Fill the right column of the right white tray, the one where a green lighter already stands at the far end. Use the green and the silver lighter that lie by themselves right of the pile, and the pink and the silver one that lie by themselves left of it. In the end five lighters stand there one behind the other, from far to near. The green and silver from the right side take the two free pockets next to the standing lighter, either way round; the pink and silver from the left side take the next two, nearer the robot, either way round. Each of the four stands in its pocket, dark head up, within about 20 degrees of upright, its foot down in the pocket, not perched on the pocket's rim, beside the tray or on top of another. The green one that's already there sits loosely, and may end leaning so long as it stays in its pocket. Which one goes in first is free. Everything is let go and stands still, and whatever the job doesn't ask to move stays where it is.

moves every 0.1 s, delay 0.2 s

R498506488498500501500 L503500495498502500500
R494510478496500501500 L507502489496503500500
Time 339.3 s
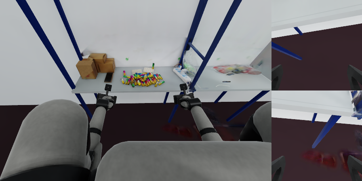C546 R587656387514565575598479500089e575604268 L443657386486565574597524498089e454604269

R492522461493501502495 L511503482494505500500
R491527452491501503495 L516508476492507500500
R489531445490501503492 L517509472491508500495
R490532442489502502495e488511460 L517507472490508500495
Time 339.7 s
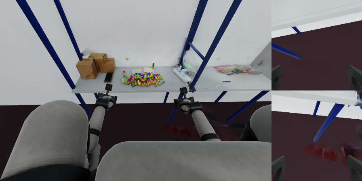C546 R585663374513571569598481501084e575606260 L446656382490569572597524491089e451604266

R489532440489502503492e485510460 L517506472490509500495
R487532441489501504495 L517506472490509501500
R488531442490501503493 L516506471490508501500
R489530442490501503495 L517506471490508500500
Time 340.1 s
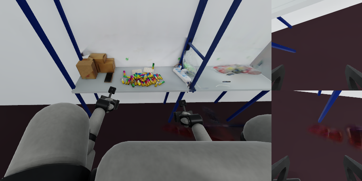C546 R580675351512581557599484502074e572609245 L452657373497577564595523477082e446603262

R489530440489501503492 L517506472491508500495
R490530440489501503495 L516506471491508501495
R490529441489502503493e487498469 L518506470490509500495
R490529441489502503495e485497471 L517505471490509500500
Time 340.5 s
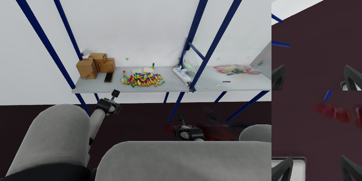C546 R576687328509589545599488504065e569609232 L459657363503584555591520464078e441601259

R488529442490502503492 L515504472490508501500
R487529443490502503495 L516504472490508501500
R489530442490502503493 L517502473491509500495
R490530442490502503500 L516502474491509500495
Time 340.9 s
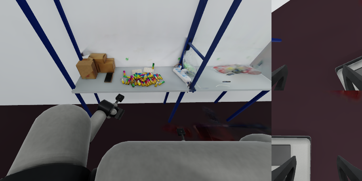C546 R572699305507595530600492503055e566608222 L466659352508590542586515452076e437598258

R490530441489501503492 L515502473491508501495
R489530441489501503495 L515502473491508501500
R488530443490501503493 L516502473491508500500
R487530442490502504495 L515502473491508501500
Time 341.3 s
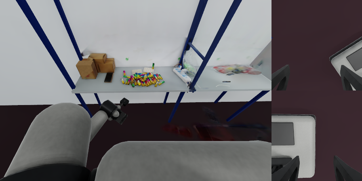C546 R568712279504599514600495503045e563605214 L474659342513595529579508439069e433595259

R488526449491502503494 L513501477492507501500
R489522457492501503500 L512501480493507500500
R492515472495501502500e503500500 L507501485495505500495
R493511482497501502500 L505501487496503501495
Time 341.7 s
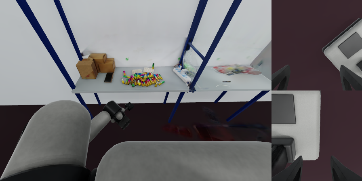C546 R566722259502600502600498502038e562604212 L479660335515597519573502432069e432593261

R496505494 L502501492497501501500e496495505
R499501502 L502501495e497495504
R499499506 L497501499
R499499505 L498502499
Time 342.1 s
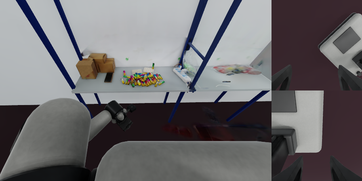C546 R564724253500600498600500501038e562604212 L481659331515598515572499430064e431591262

R498500505 L499502499
R498500504 L499502498
R498500505
R499500502
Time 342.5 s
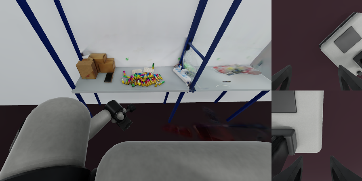C546 R564724254500600499600500501038e563604212 L480659332515598515572500430064e430590263

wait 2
B505497499
B509495499
B513492499
B516490498
B517489498
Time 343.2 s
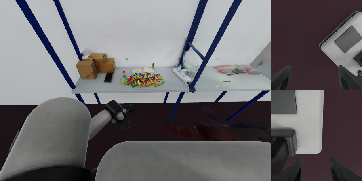C546 R566725253500600499600500500038e564605210 L482660330515598515571500430064e432591262

B517489498
B517490499
B516490499
B516490499
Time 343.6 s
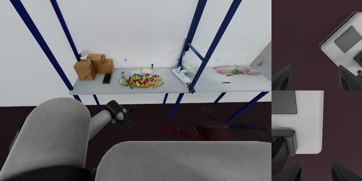C546 R566725251500600499600500500038e564605208 L483660329515598515571500429064e432591261

B516490498
B516489498
B517489498
B517489498
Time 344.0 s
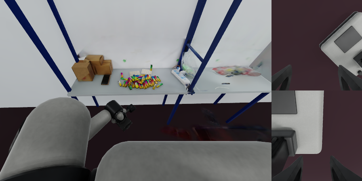C546 R564723250500600499600500500038e562603207 L481658328515598515571500429064e430589260

B517489498
B517490499
B516490499
B516490499
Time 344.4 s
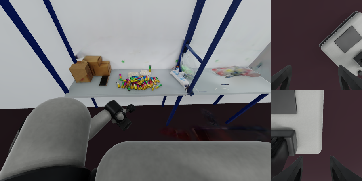C546 R568729250500600499600500500038e566609207 L485664328515598515571500429064e434595260

B516490498
B516489498
B517489498
B517489498
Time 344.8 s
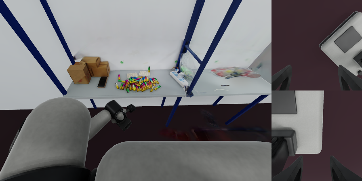C545 R566723253500600499600500500038e564603210 L482659330515598515571500430064e432589262

B517489499
B517490499
B517490499
B516490498
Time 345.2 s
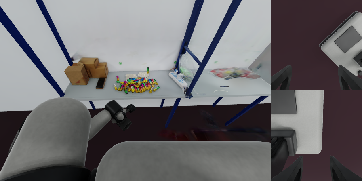C546 R563725249500600499600500501038e561605207 L479660327515598515571500430064e429591258

B516490498
B516489498
B516489499
B517489499
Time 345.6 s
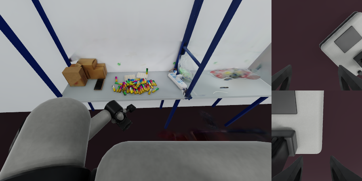C546 R567724252500600499600500500038e565604209 L483659330515598515571500429064e433590262

B517489498
B517490498
B517490498
B517490498
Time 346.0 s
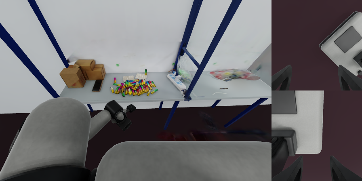C546 R567724251500600499600500500038e565604208 L484659328515598515571500430064e433589260

B516490499
B516489499
B516489499
B516489498
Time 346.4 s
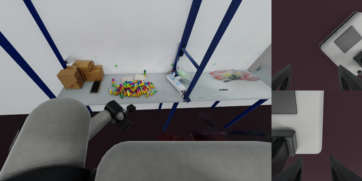C546 R565723252500600499600500499038e563603209 L482658330515598515570500429064e431589263

B517490498
B517490498
B517490499
B517489499
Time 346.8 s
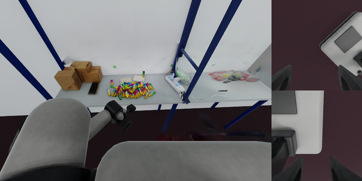C546 R566726251500600499600500500038e564606208 L482661328515598515571500430064e431592260

B517489498
B517489498
B516490498
B516490499
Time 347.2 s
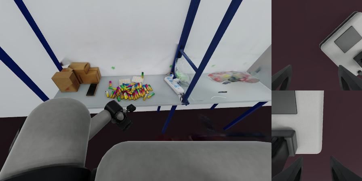C546 R567729249500600499600500500038e565609206 L484664327515598515571500429064e433595259

B516490499
B516490498
B517489498
B517489499
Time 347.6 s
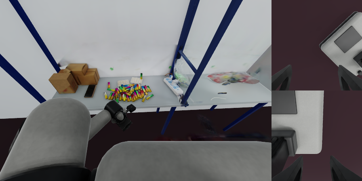C546 R569729253500600499600500500038e567609211 L485664331515598515571500430064e435595263

B517489499
B517489498
B516490498
B516490498
